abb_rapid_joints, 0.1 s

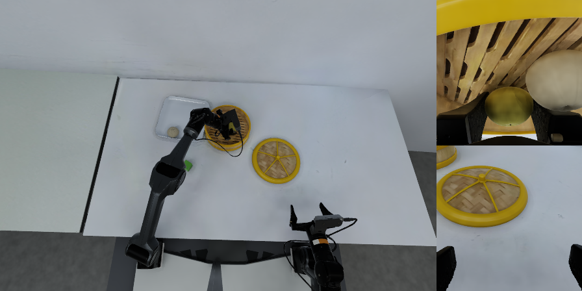R joints -4 -1 0 11 28 -18, 166 -286 103, 89 3 -46, 9 -99 11, 100. L joints -22 146 -133 -32 59 65, 520 -11 39, 19 -57 -80, 96 29 2, 50. Camera 55 38 947, 38 1 -92, 3 -100 0
T_ROB_R: MoveAbsJ [-4.0,-0.6,0.0,11.1,28.2,-18.4], vmax, fine, tool0;
T_ROB_R: g_MoveTo 99.8;
T_ROB_L: MoveAbsJ [-22.2,145.6,-133.4,-32.4,59.0,64.7], vmax, fine, tool0;
T_ROB_L: g_MoveTo 49.5;

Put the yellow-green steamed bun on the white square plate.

T_ROB_L: MoveAbsJ [-22.1,145.4,-133.1,-32.4,58.7,65.2], vmax, fine, tool0;
T_ROB_L: g_MoveTo 44.5;
